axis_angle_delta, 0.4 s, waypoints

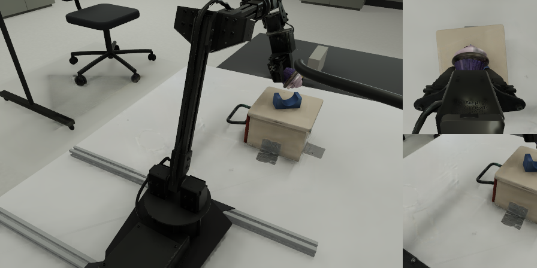R 380 -49 183, 1 -35 -94, -100 6 -3, 41. Camera -289 -205 497, 70 39 -60, 49 -87 1

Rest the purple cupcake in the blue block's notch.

position: 0.0 -0.1 -0.2; rotation: -0.23 0.83 -0.51 1.4; gripper: 2.5
